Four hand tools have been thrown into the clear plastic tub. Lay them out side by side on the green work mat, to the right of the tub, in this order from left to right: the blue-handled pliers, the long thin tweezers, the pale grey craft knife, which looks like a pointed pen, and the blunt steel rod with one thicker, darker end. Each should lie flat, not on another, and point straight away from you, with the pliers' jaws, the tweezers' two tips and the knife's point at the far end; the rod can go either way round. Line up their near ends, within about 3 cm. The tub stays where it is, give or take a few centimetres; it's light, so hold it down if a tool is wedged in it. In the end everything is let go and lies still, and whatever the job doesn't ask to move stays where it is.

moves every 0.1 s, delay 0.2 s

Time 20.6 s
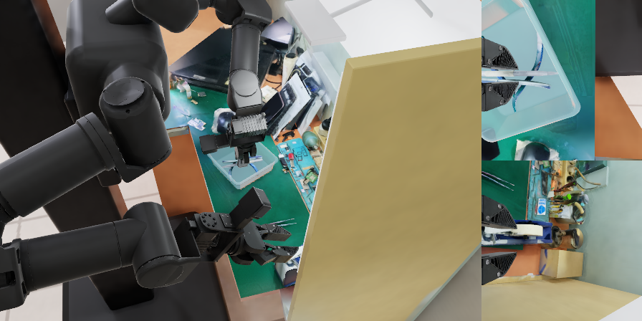C549 R527697359574560531538501408033e403627316 L496739457490593536476463590018e493636508

L500507501
L500506500
L500506500e496510500
L501505499e496511499
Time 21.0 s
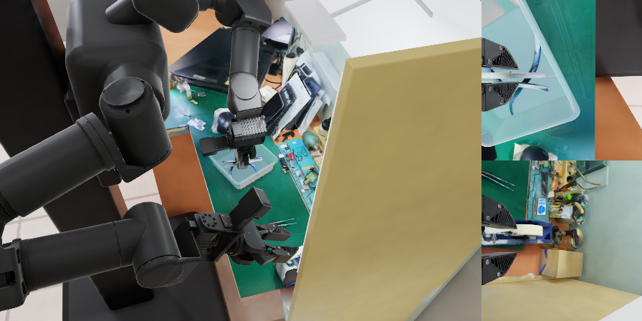C549 R527697359574560531538501408033e403627316 L496742457490593536476463590018e492637507

L500503497
L503501494495504499500
L504501493489508498500
L503500497492505499500
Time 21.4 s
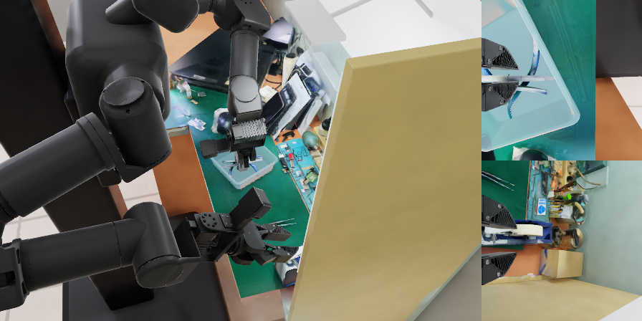C549 R527697359574560531538501408033e403627316 L496743456491593535477464591018e491639508

L502500500494503499500
L502501497492504498500
L500500500500500500500
L500500500500500500500
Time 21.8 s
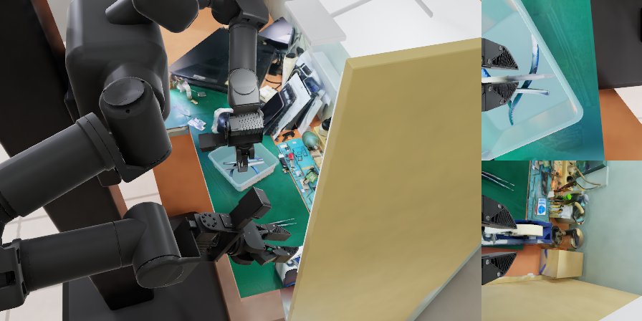C549 R527697359574560531538501408033e403627316 L498743454495597523484476596018e490638512

L501501497
hold
hold
hold
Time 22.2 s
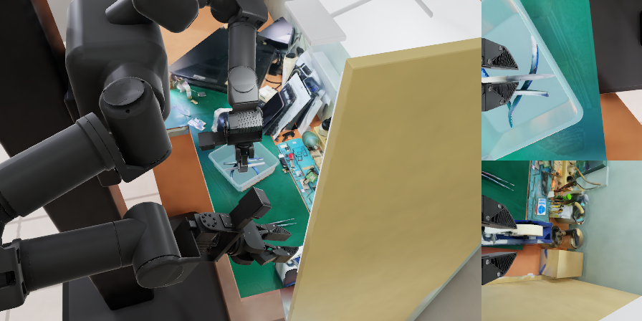C549 R527697359574560531538501408033e403627316 L498743453496598522484478596018e489638513

L500500501504499500500
L500500502508498501500
L499502500508498501500
L499503500508498501500
L498502500505498501482
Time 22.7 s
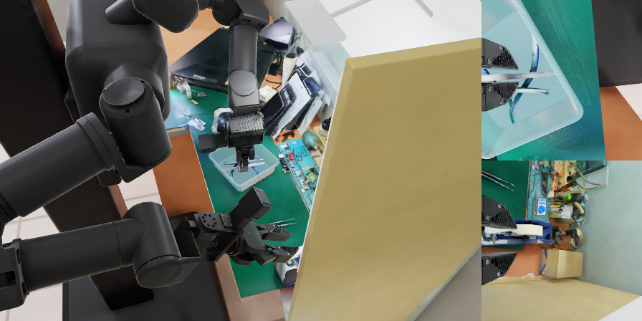C549 R527697359574560531538501408033e403627316 L498743454495596528483471594018e491638510

L499501499501499501482e499506498
L500501500500500501489e498505501
L500501499500500500493
L500501499500500500493
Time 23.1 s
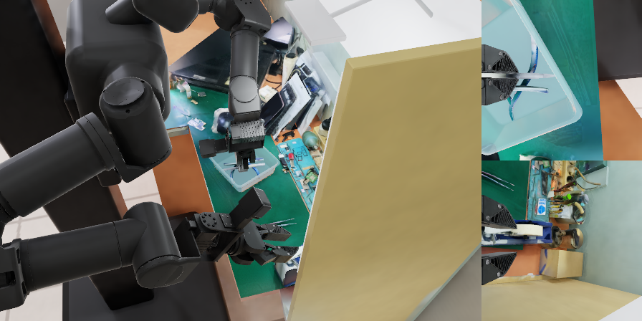C549 R527697359574560531538501408033e403627316 L498743454494594533482466592007e492640507

L500501500500500500493
L499497500
L499493500
L500478500
L501465500
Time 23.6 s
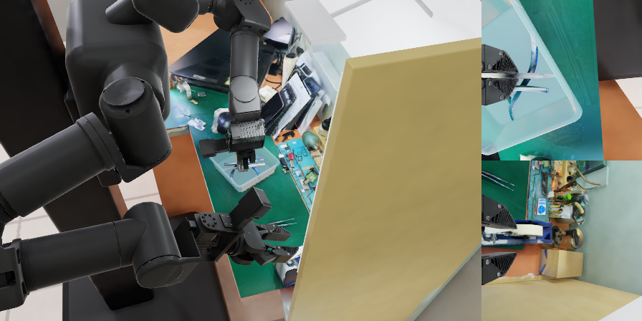C549 R527697359574560531538501408033e403627316 L497743454494594533482466592008e491640507

L503466498
L502472499
L501485500
L502494500e503491499
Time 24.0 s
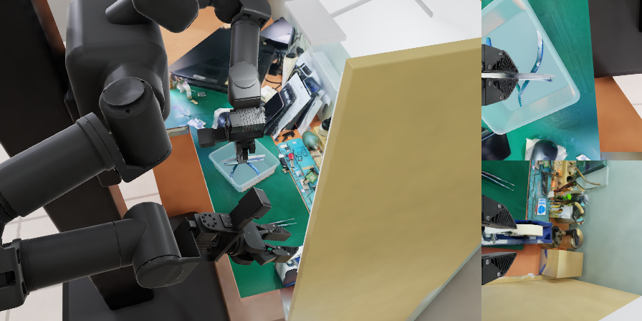C549 R527697359574560531538501408033e403627316 L497732454493594533482466592008e492635510

Le503494497
hold
hold
hold
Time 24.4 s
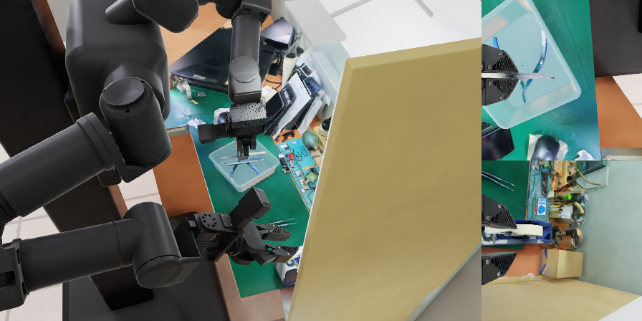C549 R527697359574560531538501408033e403627316 L498729454494594533482466592008e492632510

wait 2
L498500498499499500493e501499499
L495500493497497502493e501497499
L492500486493495503493e502493499
L490500480490492504493e503489499
L488498477489490504493e503485499
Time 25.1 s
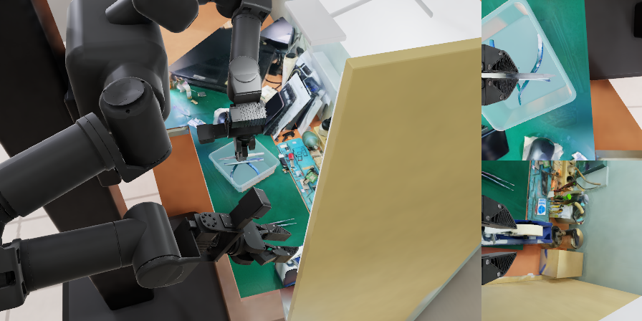C549 R527697359574560531538501408033e403627316 L496729452491595529480469593008e493631510

L489497474488487504493e504482499
L491495473487485504493e504480499
L496494475487483502493e503478499
L501493478489481500493e503476499
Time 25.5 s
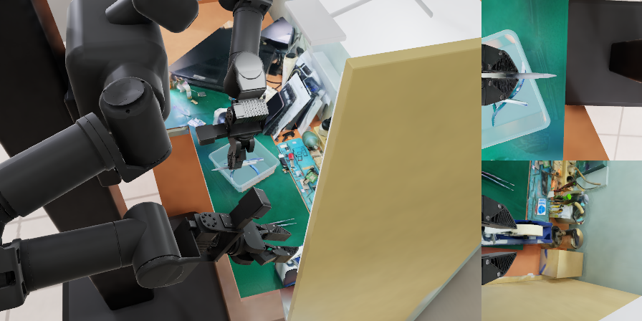C549 R527697359574560531538501408033e403627316 L491729441481598510465484592008e494625510

L505493483491480499493e502476498
L510494489493480497493e501476498
L514495497495480495493e501476498
L516495504497481494493e500476498
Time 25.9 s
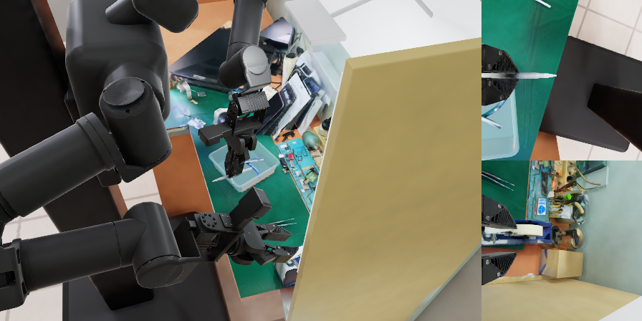C549 R527697359574560531538501408033e403627316 L491726431481597488440498580008e495616509

L517496510499483493493e499478498
L518497514501485493493e499481497
L516497516502487493493e499483497
L514497516502489494493e499486498
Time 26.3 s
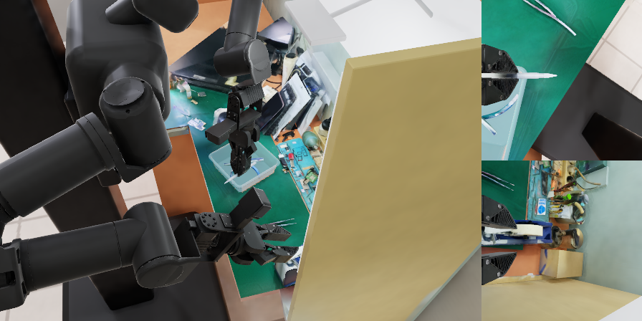C549 R527697359574560531538501408033e403627316 L497725433494598480421507560008e495607509

L509497514502493496493e499490499
L506498509502496497493e499494499
L503499503e500498499
hold
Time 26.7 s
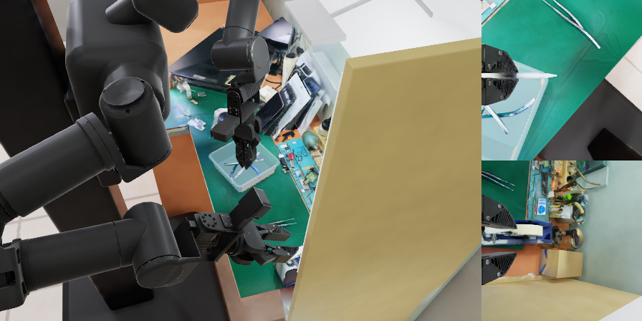C549 R527697359574560531538501408033e403627316 L502724439503598483414512549008e494602508

hold
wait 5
L500500500499482503493
L500500500498465506493
L500500497497455508493
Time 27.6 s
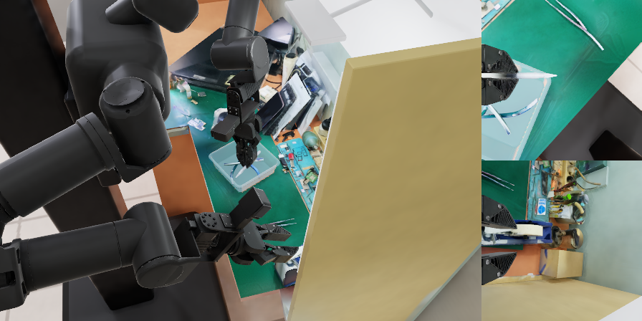C549 R527697359574560531538501408033e403627316 L502724440505599484411511544008e494604509

L501500496497451508493
L501500496496450509493e489546517
L501501497496449509493e487535518
L501502499497449509493
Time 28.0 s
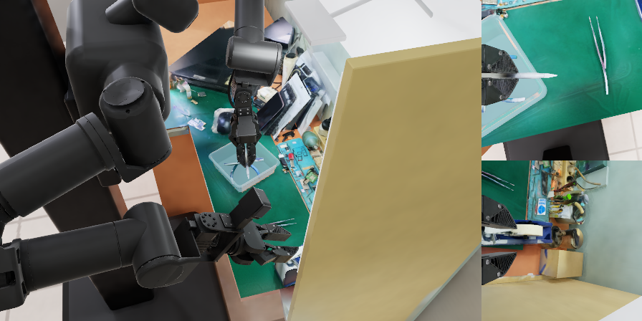C549 R527697359574560531538501408033e403627316 L502724440505599484401504490008e493616514

L502502501498449509493
L500503503498453509493
L498504502498457508493
L499502492498473505493
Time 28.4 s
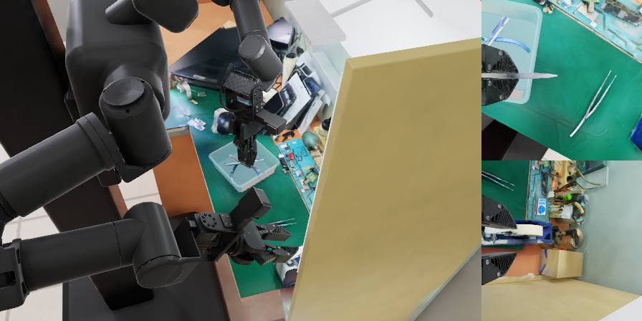C549 R527697359574560531538501408033e403627316 L503723439506598483441490420008e486628522

L501501483498488503493
L507500473497491502493
L511502468497489502493
L510502469497489501493
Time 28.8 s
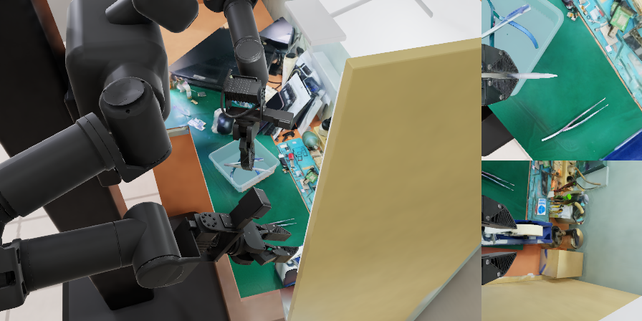C549 R527697359574560531538501408033e403627316 L504723435505598482472484405008e483634523

L509506469497489501493
L509510468497489502493e509514476
L507510473498491502493e508512478
L508512474498491502493
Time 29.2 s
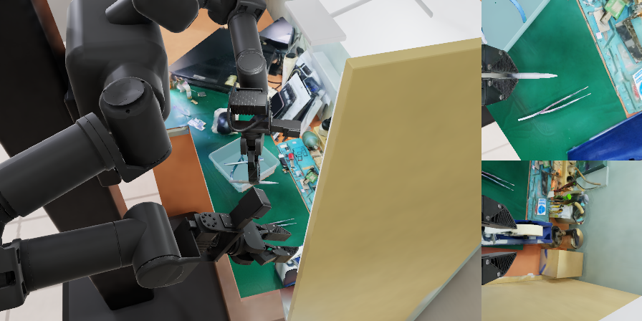C549 R527697359574560531538501408033e403627316 L508725422506598479488480403008e487640516

L508515471498489503493
L507513475498491502493
L507513475498491502493
L510515471497490502493
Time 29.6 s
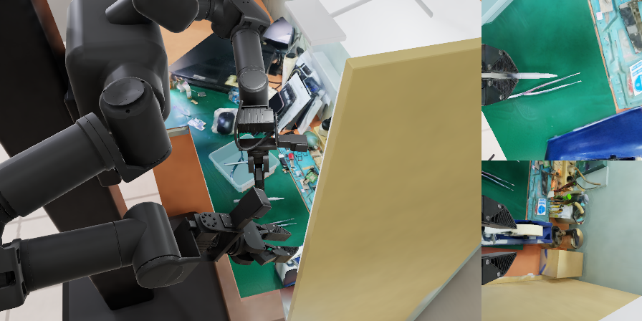C549 R527697359574560531538501408033e403627316 L512729411506597477501477403008e489646506

L507513474497492502493
L506513479498492502493e495519480
L507513480499492502493e494520480
L504512480498493502493
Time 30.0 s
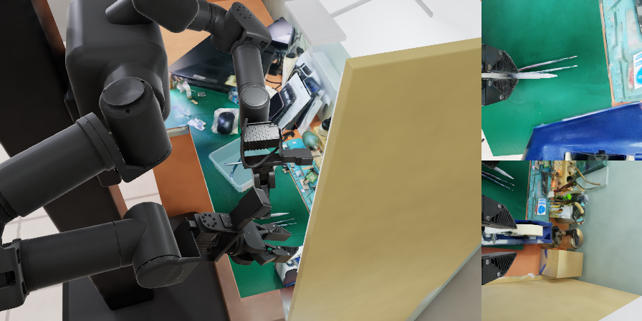C549 R527697359574560531538501408033e403627316 L515734402507597475512474404008e490651498

L504509486498495501493
L504509492499496501493
L503510495
L502509496
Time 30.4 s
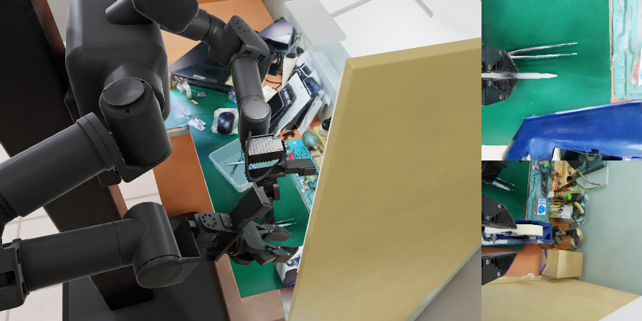C549 R527697359574560531538501408033e403627316 L517739394507596473522472406008e488657491

L501509497500498500493e493511495
L501509497e492512495
L499506497
L501505499
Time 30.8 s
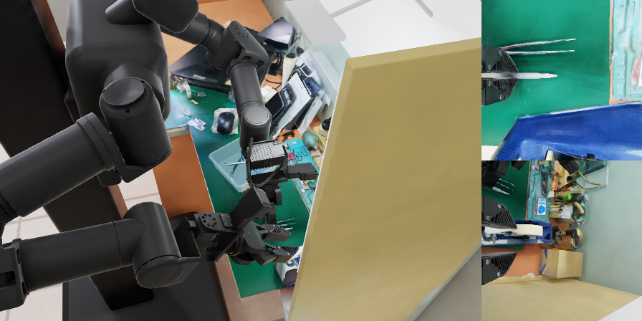C549 R527697359574560531538501408032e403627316 L518742392508596473524472407008e487659489

L501506500
L500506501
L499504501500500500514
L500502501500500500508e496505500
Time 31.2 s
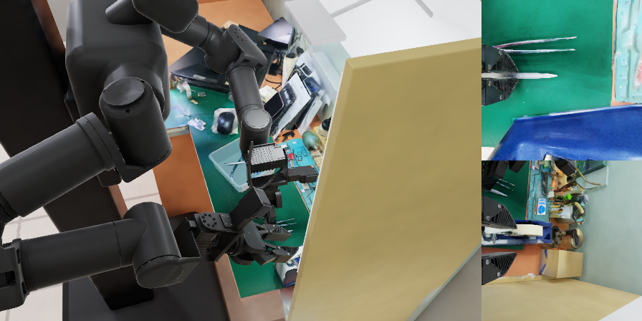C549 R527697359574560531538501408032e403627316 L518744392508596473525472407008e486661488

L500502501500500500506e496505499
L500502501
L501501501
L501501501
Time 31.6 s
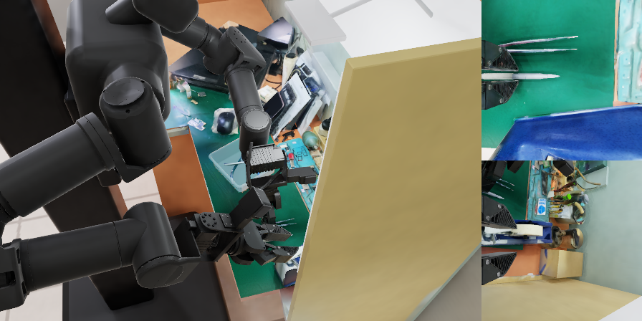C549 R527697359574560531538501408032e403627316 L518744392507596473524472407015e485662488

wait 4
L499489504
L498477507
L499457505500500500526
L500444504499500500526
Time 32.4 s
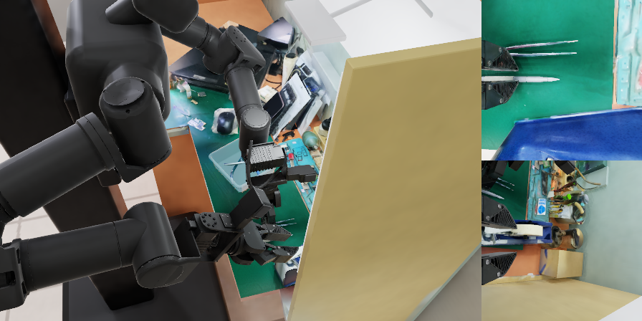C549 R527697359574560531538501408032e403627316 L517742393507596473525473407015e485661489

L502447500498501499540
L502457499499500499531
L500476498500500499521
L500491498499500499509e505492501
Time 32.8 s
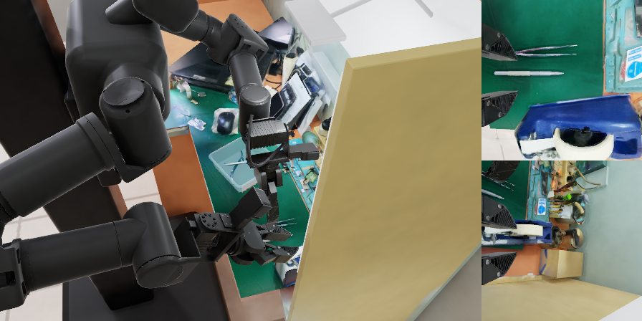C549 R527697359574560531538501408032e403627316 L517725395507596473525472407043e487657494

Le504494501
hold
hold
hold
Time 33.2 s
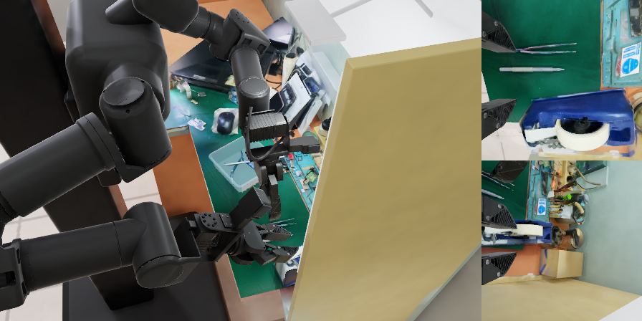C549 R527697359574560531538501408032e403627316 L517720395508596473525472407063e489654495

L498503509502501500500e501496506
L497513535506503499500e500488522
L493522568511506497500e497478543
L486527596514506498500e491469558
L476523608515505501500e484462564
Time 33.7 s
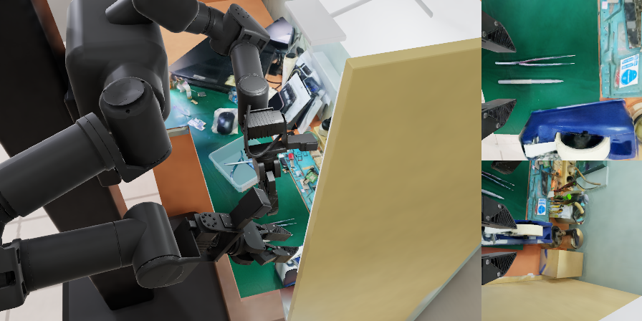C549 R527697359574560531538501408032e403627316 L516723404508597478522477405063e488651501

L467516608514503504500e476460563
L462507592510502505500e472462555
L464501570506500505500e472469542
L475499541503500503500e481480525
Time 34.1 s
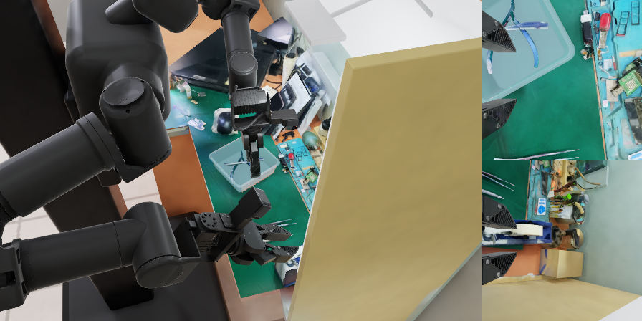C549 R527697359574560531538501408032e403627316 L505731445504600496517495402063e481638524

L489499516e492492510
L497499503
hold
hold
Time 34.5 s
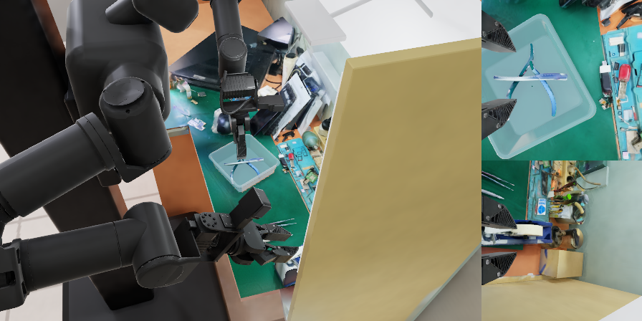C549 R527697359574560531538501408032e403627316 L496731459500600500517500401063e474631534

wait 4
L501504499500499501460
L502508498500499501460
L503511497500499500463
L502511497500500500482
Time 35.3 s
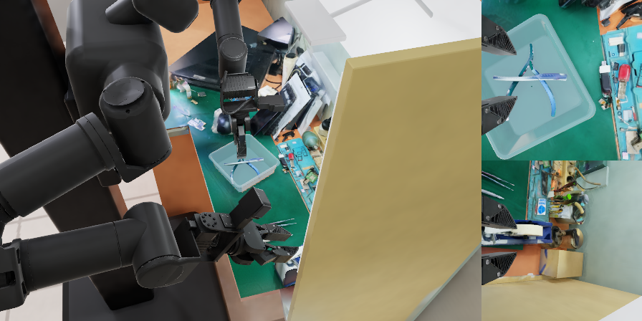C549 R527697359574560531538501408032e403627316 L496732459500600500517500401046e474631534

L501511499500500500493
L501510500
L499514500
L499519499
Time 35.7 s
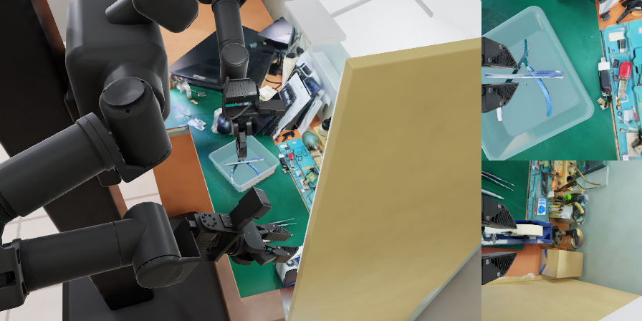C549 R527697359574560531538501408032e403627316 L497736459501600500517500402020e475633532

L498517500
L499513500
L500509500
L500506499
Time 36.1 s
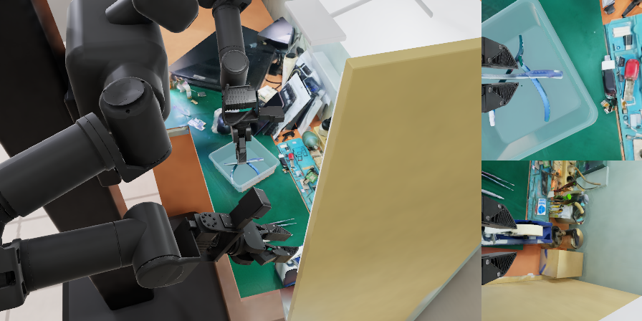C549 R527697359574560531538501408032e403627316 L497741459500600500517500401020e476635531

L500503499500499501480
L500502499500499500480
L501501500500500500487
L501501499500500500493
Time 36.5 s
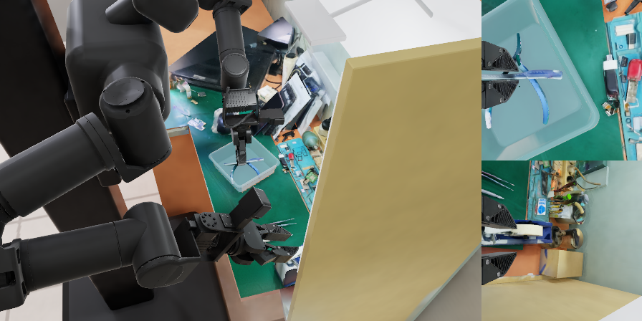C549 R527697359574560531538501408032e403627316 L497743459500600500517500402010e476637530

L500501499500500500493
L500500500500500500493
L500496500
L500492500
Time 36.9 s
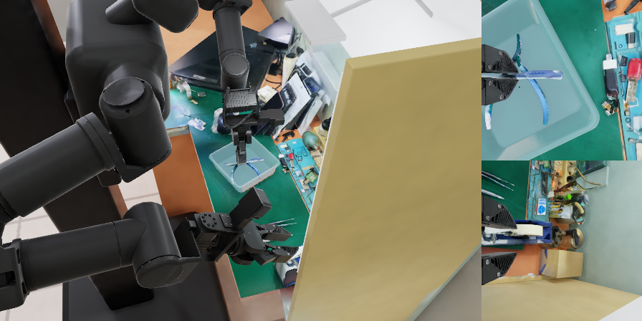C549 R527697359574560531538501408032e403627316 L497743459500600500517500401007e476636530

L501478500
L502466499
L503466498
L502472499
L501485500
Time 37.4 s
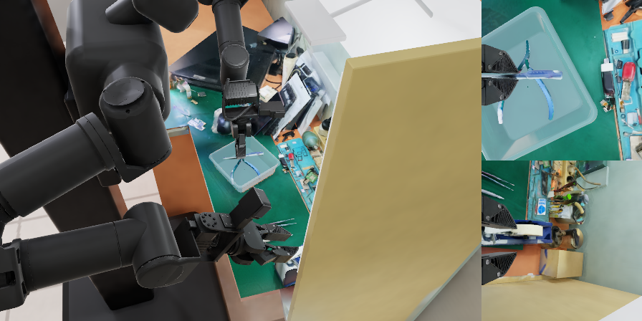C549 R527697359574560531538501408032e403627316 L497735459499600500518501402007e476633532

L502494499
hold
hold
L502499491499500500493
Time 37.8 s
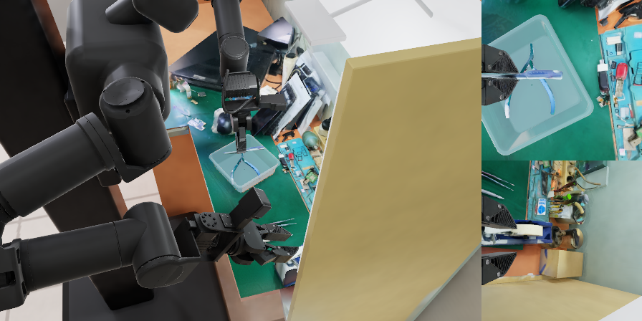C549 R527697359574560531538501408032e403627316 L497730459500600500518500402007e475630533

L504499482497499499493
L507500471495499499493
L508500466495499499493
L509500463494499498493
L508500463494499499493
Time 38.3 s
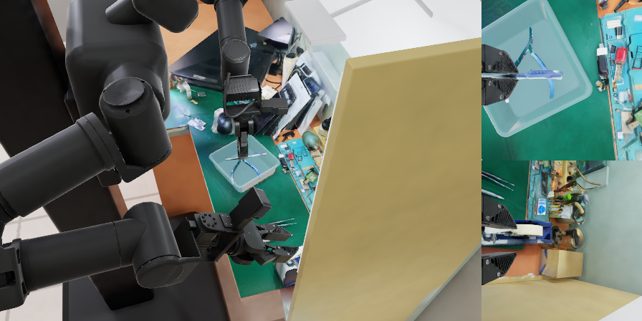C549 R527697359574560531538501408032e403627316 L499729451501600496518496402007e478632530

L508500463494498499493
L509500462494498498493
L505500476496499499493
L505501476496500499493
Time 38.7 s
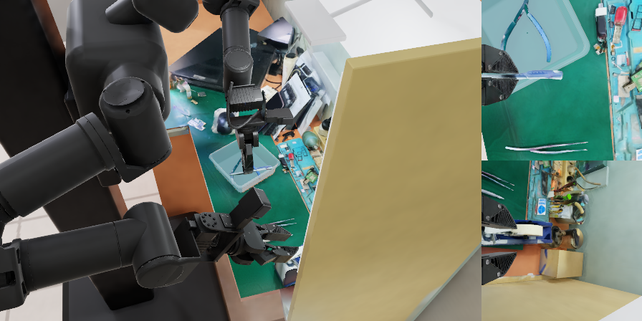C549 R527697359574560531538501408032e403627316 L503729436503599488520487403007e483636523

L508502470495499499493
L507502464495499499493
L508504465495498499493
L508506463494499499493
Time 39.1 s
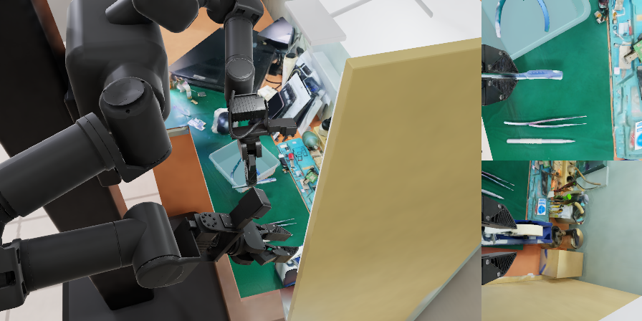C549 R527697359574560531538501408032e403627316 L505730426505598482520481404007e486639517

L507506470495499499493
L507506470495499499493
L508507466495499499493
L507506470495499499493
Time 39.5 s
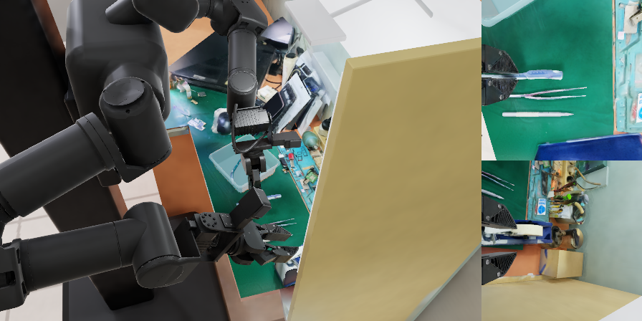C549 R527697359574560531538501408032e403627316 L509732411507596474522473406007e489645508

L507506470495498499493e497518481
L508507467495498499493e496520479
L504506469495499500493
L505506472496499500493
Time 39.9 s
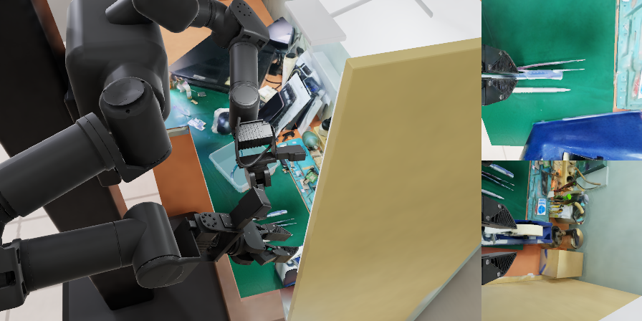C549 R527697359574560531538501408032e403627316 L512735399509594468523467409007e490650500

L507507474496499500493
L505505476496500499493e494515484
L504505483e493515489
L500507487498499501493
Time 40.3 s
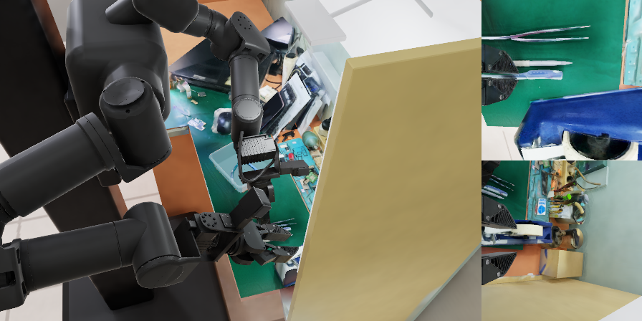C549 R527697359574560531538501408032e403627316 L515737387511592462523461411007e489654492

L501508490
L502508494499500500493
L501507495
L500507496499500500493e492511497
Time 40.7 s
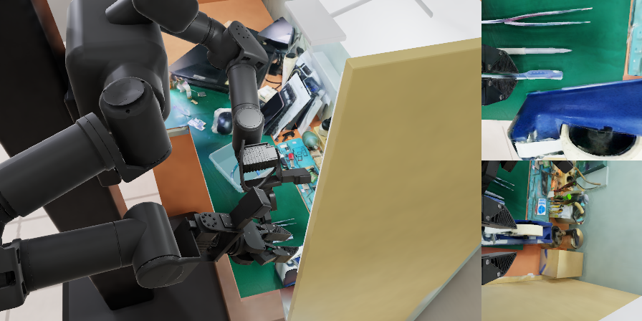C549 R527697359574560531538501408032e403627316 L516740383511591460524459412007e487659488

L500507497e491513498
L499508498
L500507500
L500503500500500500514
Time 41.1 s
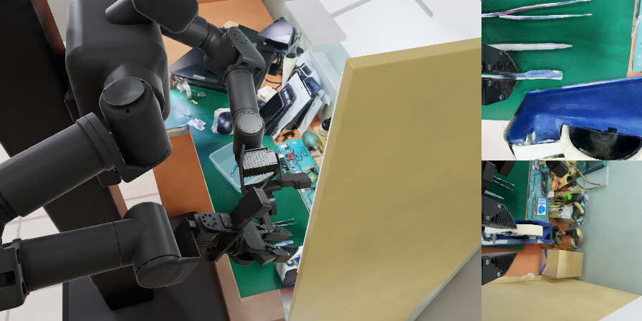C549 R527697359574560531538501408032e403627316 L516742381511591459524458412007e486661487

L499501499500500500509
L499500499500500500507
hold
hold
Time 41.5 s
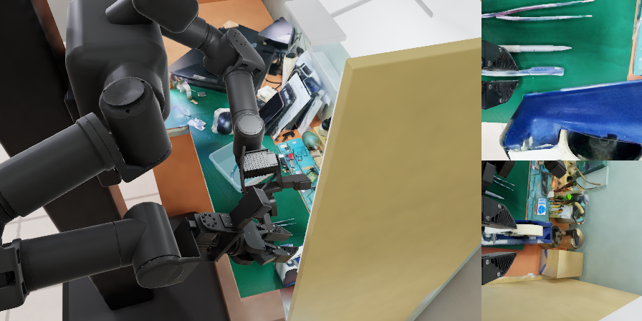C549 R527697359574560531538501408032e403627316 L516743381511591459524458413015e485662486

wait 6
L500495503
L499489506
L499479514501502499500
L499473520501504498500
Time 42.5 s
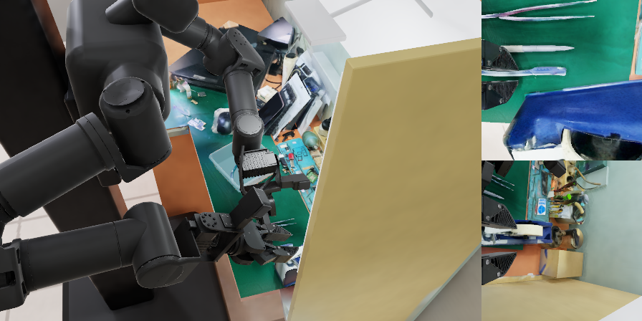C549 R527697359574560531538501408032e403627316 L515743381510591459524458412015e485662487

L499477527503508496514e502489526
L498485532506513495514e503487525
L499491535507515495523
L501493537507516495516
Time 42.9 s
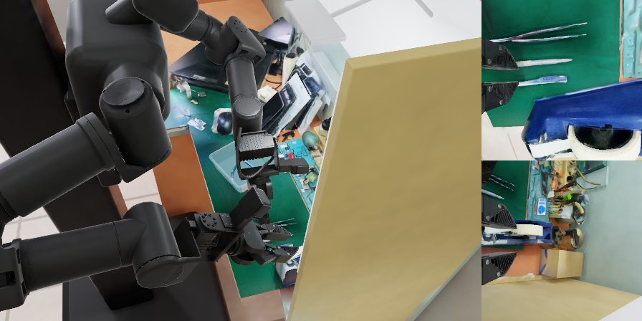C549 R527697359574560531538501408032e403627316 L513735391510592462514461409021e486658496

L501497524505510497510
L501497523505510497516
L497496531506515496513
L501497524505510497510
